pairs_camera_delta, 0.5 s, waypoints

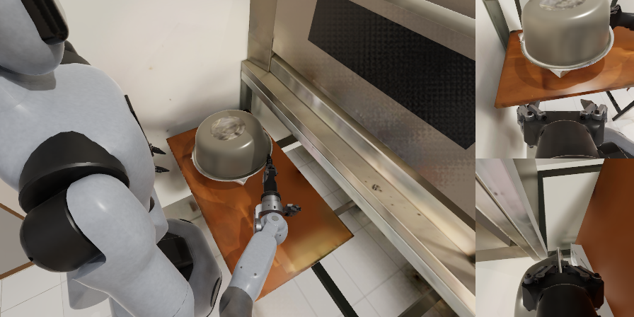R 120 -8 924, 4 -79 62, -10 61 79, 8. L -284 14 946, 67 25 70, 34 74 -58, 90. Camera 807, 1 -61 -79

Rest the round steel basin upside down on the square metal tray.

R: position x=-3 y=-1 z=+12 rotation rx=+0.3 ry=-2.2 rz=+1.8 grip=-8 | L: position x=+0 y=+0 z=+0 rotation rx=+0.0 ry=-0.1 rz=+0.0
